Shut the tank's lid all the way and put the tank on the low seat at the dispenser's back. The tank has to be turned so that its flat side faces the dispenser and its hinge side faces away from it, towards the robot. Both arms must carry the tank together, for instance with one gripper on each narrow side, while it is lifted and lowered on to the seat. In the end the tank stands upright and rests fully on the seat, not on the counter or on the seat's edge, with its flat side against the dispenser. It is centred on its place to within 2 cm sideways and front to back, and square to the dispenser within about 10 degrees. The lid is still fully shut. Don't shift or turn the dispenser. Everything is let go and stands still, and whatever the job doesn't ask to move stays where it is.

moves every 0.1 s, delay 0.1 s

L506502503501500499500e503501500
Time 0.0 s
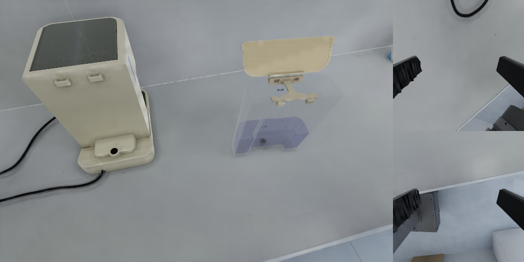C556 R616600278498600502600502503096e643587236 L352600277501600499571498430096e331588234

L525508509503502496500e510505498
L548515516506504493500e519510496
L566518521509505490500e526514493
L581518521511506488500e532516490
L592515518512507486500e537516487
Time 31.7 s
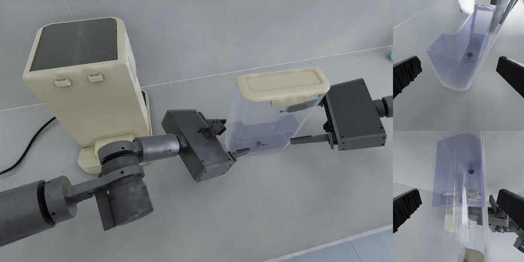C556 R561616331414550512486500401096e587575252 L525618324575550543550499414096e401573245

R500502500 L502499501
R500502500500501500500 L503499501
R501502500 L503500501
R500502500500502500500 L502500501
R500502500 L502499501
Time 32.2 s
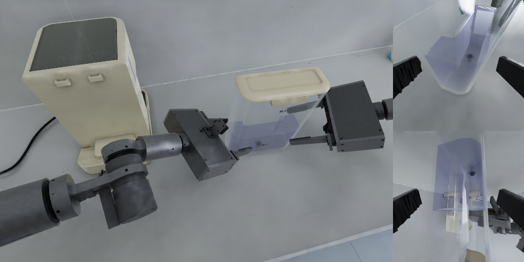C556 R561617332415550515483500401096e586576251 L526618324575550543550499414096e403572245

R500501499499500500495 L501499501500500500495
R500500500500500500495 L500500500500500500495
R500500501500500500490 L500500500500500500490
R500500500500500500490 L500500500500500500490
R500500500500500500490 L500500500500500500490
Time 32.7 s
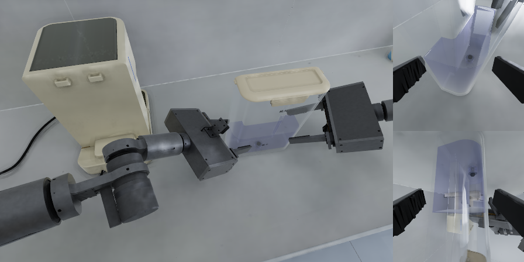C556 R561618331415550515483500401083e586576251 L527618325575550543550499414083e403572245

R500500500500500500490 L500500500500500500490
R501500500500500500490 L500500500500500500490
R500500500500500500490 L500500500500500500490
R500500500500500500495 L500500500500500500495
R500500500500500500495 L500500500500500500495
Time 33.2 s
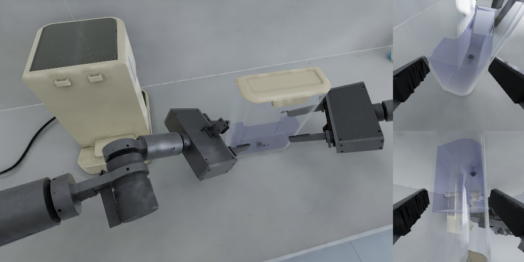C556 R561618331415550515483500401076e586576251 L527618325575550543550499414075e403572245

R500500500500500500495 L500500500500500500495
R500500500500500500505 L500500500500500500505
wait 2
R500495500 L500495500
R500491500 L500491500
R498489500 L498488500
R496487500 L496487500
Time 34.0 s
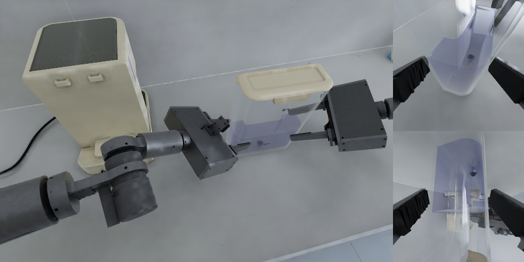C556 R561615331415550514483500401076e584576251 L526615324575551543550500414075e402572246

R497490500 L497490500
R496491499 L495491500
R493489499 L493489499
R492490499 L493490499
R492490499 L492490499
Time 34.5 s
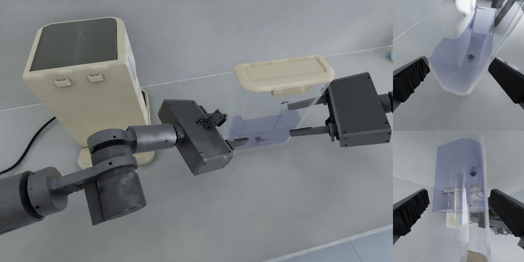C556 R558609331415550515483500401076e581574251 L523609324575551543550500413075e397573248

R491490498 L491490499
R491490498 L491490499
R491490499 L491490499
R491490498 L491490498
R491490498 L491490498
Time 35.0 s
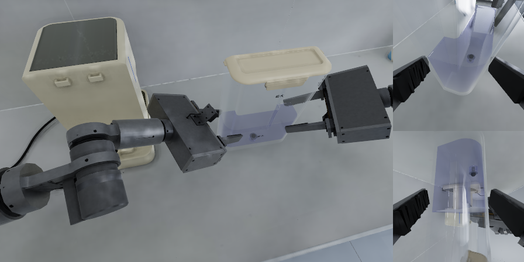C556 R553603329415550515483500401076e576573251 L518604323575551543550500413075e392574249

R494495499 L495494500
hold
hold
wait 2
R494500499 L494500499
R488500498 L488500497
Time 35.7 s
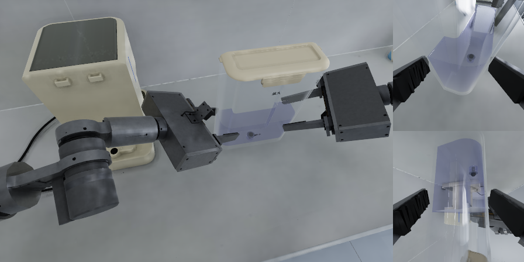C556 R550602329415550515483500401076e573572250 L516603322575551543550500413075e389575249

R487500497 L487500497
R488500497 L488499498
R487500497 L488499498
R486500497 L487500498
R486500497 L487500497
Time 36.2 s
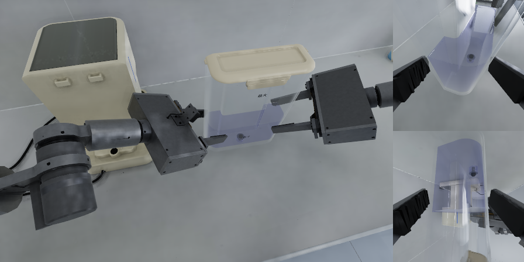C556 R543602328415550515483500401076e569572247 L509603321575551543550500413075e382578249

R487499497 L488500497
R487499497 L487500498
R487500497 L487500497
R487500497 L487500497
R487500498 L487500498
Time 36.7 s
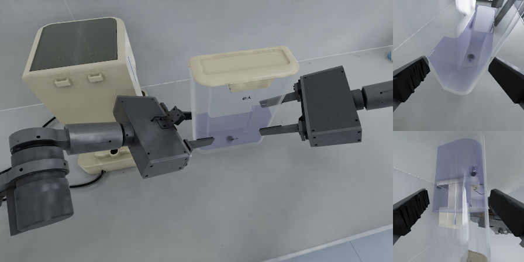C556 R536602326415550515483500401076e564572244 L502602319575550543550500413075e375580248

R487500498 L487499498
R487500497 L487499497
R486500497 L487500497
R487500497 L488500498500499500500
R487500497500499500500e499504495 L488500498
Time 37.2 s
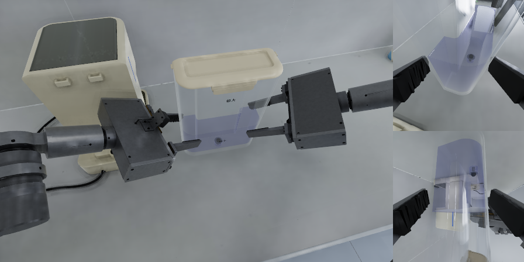C556 R529602325415550515483501401076e560571242 L495602318574551544550500414075e368582247

R487499497e499504495 L487500497
R487500497 L487500497
R487500497 L488500498
R487500497 L488500497
R486500497 L487500497
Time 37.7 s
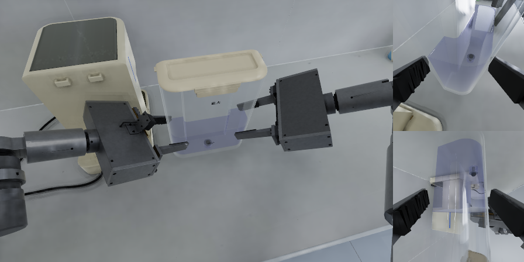C556 R522602323415551514484500401076e557572239 L488602316574551544551500414075e362584245

R486500497e499504494 L487500497
R487500497e501506495 L487499497e491505494
R488501496 L487500497e491505493
R487500497 L488500497
R486499497 L487500498500499500500
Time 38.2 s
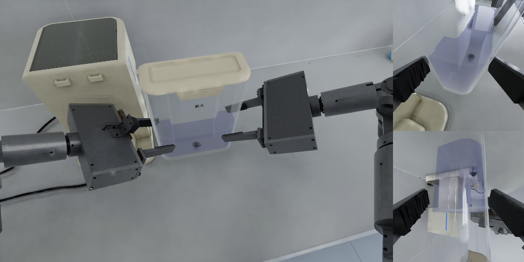C556 R515602322415551514484500401076e555573236 L480602314574551544551500414075e356586243

R487500497 L487500498
R487500497499499501500e502505496 L488500497
R487499497e503506496 L487500497
R487500497 L487500497
R487500497 L488499498
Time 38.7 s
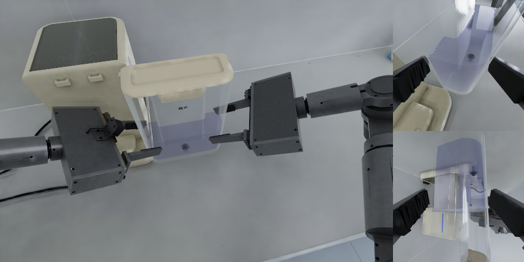C556 R508602320414550513485500401076e554574233 L473602313574551544552500414075e349587241

R487500497 L487499498
R486500497 L487500498
R486500496e503507495 L487500497
R487500496e505509495 L487500497
R488502496 L488500497
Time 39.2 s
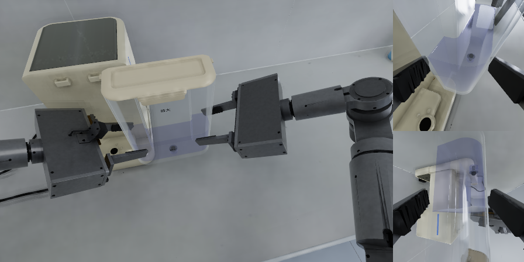C556 R501602319414550513485500401076e552575231 L466603311574551544552500414075e342587239

R487500497 L487499498
R487500497 L487500498500499500500
R487500497e503504498 L488500498
R487500497e504506498 L487499497
R487501496 L487499497
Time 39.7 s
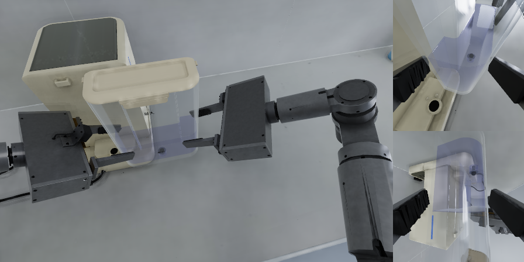C556 R494602317414550513485500401076e552576228 L459602310573551545552500415075e336587236

R487500497 L487500498
R487500497 L487500498
R487500497500499500500e504504500 L487499498
R487500497e506506500 L487499497
R487501497 L487500497
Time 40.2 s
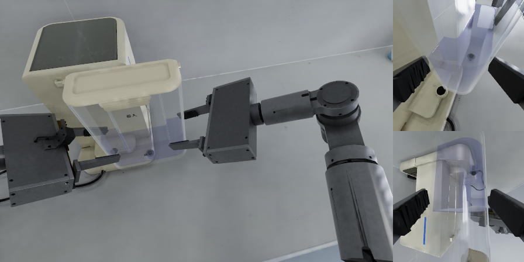C556 R487602316414550513485500401076e551577227 L452602308573551545552500415075e329586234

R487500497 L488500498e491502491
R487500498 L487500499e492502491
R487500498e504503501 L487500499
R486499498e506504501 L487500498
R488501498 L487500498
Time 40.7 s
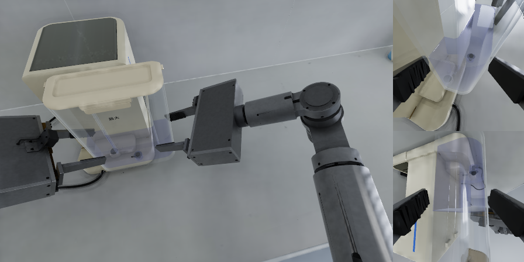C556 R479602315414550513485500401076e551577226 L445603307573551545552500415075e324586230

R487501499 L487500500500499500500
R487501500 L487500501
R488500499 L488500500
R488500499e506502505 L489500500
R492500500e509504506 L492500501
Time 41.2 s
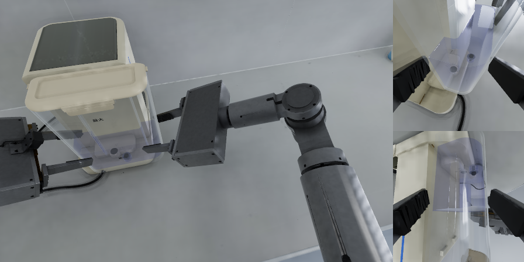C556 R472602315414550513485500401076e551577227 L438603307573551546553500415075e318584228

R494502500 L493500501
R492501501 L492500502
R495500501 L495500501
R495500501 L496500501
R494501501e506501506 L494500502
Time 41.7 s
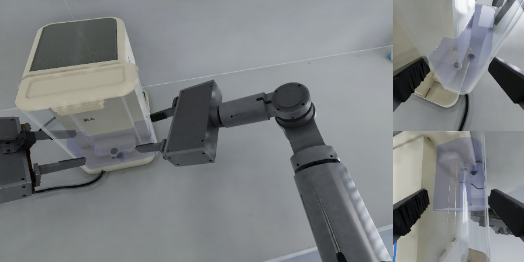C556 R469603316414550513485500401076e552577228 L435603307573551546553500415075e315583227

R495501501e508502507 L495500502e499502496
R496502501 L496500502e500503495
R495501501 L496500502
R495501501 L495501502
R496501501 L496500501
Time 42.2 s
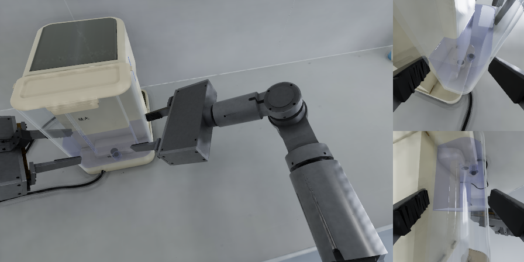C556 R467603316414550513485500401076e554578230 L432604308573551545553500415075e314583226

R497501501e506501506 L497500501
R497501501e507502506 L497501501
R498502500 L498501501
R498502500 L498501501
R498502501 L498501501
